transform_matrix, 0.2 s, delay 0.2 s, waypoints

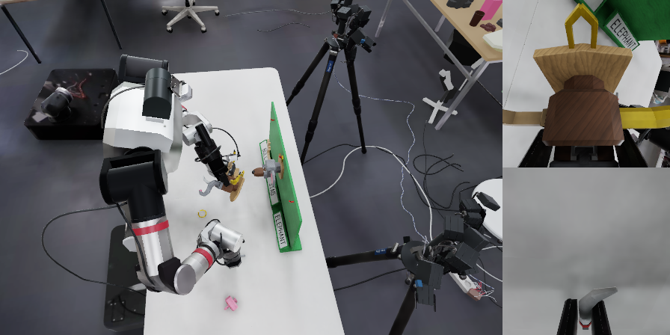R 213 -257 37, 9 3 -100, -6 100 3, 11. L 202 29 148, 35 -58 -73, 32 -66 68, 57. Camera 231 -695 1285, 7 57 -82, 99 -13 0
right matrix: -0.994 -0.056 0.092 0.213 -0.054 0.998 0.031 -0.257 -0.093 0.026 -0.995 0.037; gripper: 0.011
left matrix: 0.882 0.317 0.348 0.202 0.469 -0.663 -0.584 0.029 0.046 0.678 -0.733 0.148; gripper: 0.057

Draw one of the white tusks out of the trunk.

right matrix: -0.994 -0.061 0.093 0.214 -0.059 0.998 0.032 -0.257 -0.095 0.026 -0.995 0.025; gripper: 0.000
left matrix: 0.882 0.316 0.351 0.202 0.470 -0.658 -0.588 0.029 0.045 0.683 -0.729 0.148; gripper: 0.017
